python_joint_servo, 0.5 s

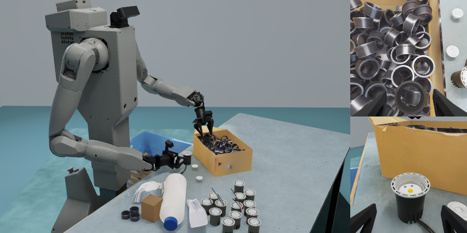R joints 18 -13 25 94 0 11 30, 393 65 54, 55 83 -12, 84 -55 -1, 75. L joints -3 47 -19 -111 19 44 31, 497 210 148, 42 -50 -76, -76 -65 0, 56. Camera 952 -1598 929, -31 89 -34, 94 33 0
right.servo_j([0.311, -0.220, 0.431, 1.643, 0.000, 0.196, 0.522])
right.gripper.move(0.075)
left.servo_j([-0.054, 0.820, -0.323, -1.937, 0.330, 0.766, 0.543])
left.gripper.move(0.056)

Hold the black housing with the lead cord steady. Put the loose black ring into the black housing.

right.servo_j([0.271, -0.174, 0.452, 1.586, 0.024, 0.195, 0.499])
right.gripper.move(0.073)
left.servo_j([-0.049, 0.821, -0.348, -1.922, 0.345, 0.747, 0.521])
